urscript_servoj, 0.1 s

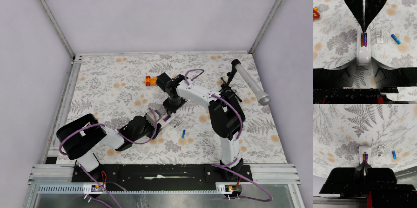R joints 39 114 89 -61 7 87, 289 -47 60, 13 -6 -99, -73 -68 -6, 0. L joints -52 95 21 48 -3 -2, 235 17 19, 59 -67 -44, -75 -66 1, 46. Camera -179 -5 954, 50 3 -86, 0 -100 -3
servoj([0.6887, 1.9960, 1.5492, -1.0719, 0.1269, 1.5203]) # right
rq_move(255) # right
servoj([-0.9079, 1.6606, 0.3704, 0.8293, -0.0469, -0.0334]) # left
rq_move(116) # left

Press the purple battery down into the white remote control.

servoj([0.6832, 2.0562, 1.5524, -1.0675, 0.1330, 1.5145]) # right
servoj([-0.9120, 1.6748, 0.3527, 0.7618, -0.0510, -0.0333]) # left
rq_move(252) # left
